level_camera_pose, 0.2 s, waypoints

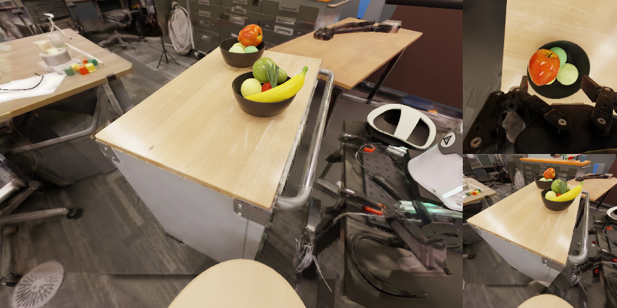R 83 127 785, -2 100 1, -24 1 -97, 83. Camera 310, -1 75 67, 100 1 0
R521532446498600501476501403083

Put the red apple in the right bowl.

R532524433500600500475500403084
